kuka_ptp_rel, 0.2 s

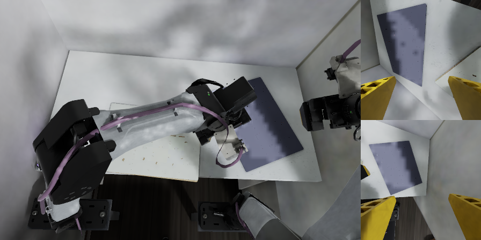R joints -35 71 90 -80 0 -45, 211 -380 296, 40 -28 -87, 10 -93 34, 94. L joints -59 112 89 -39 4 95, 240 -187 109, 19 -43 -88, -37 80 -47, 94. Camera -8 -7 695, 41 -8 -91, 2 -100 10

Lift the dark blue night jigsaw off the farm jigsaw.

L: PTP_REL {A1 -0.06, A2 0.23, A3 0.35, A4 -0.28, A5 -0.18, A6 -0.21}
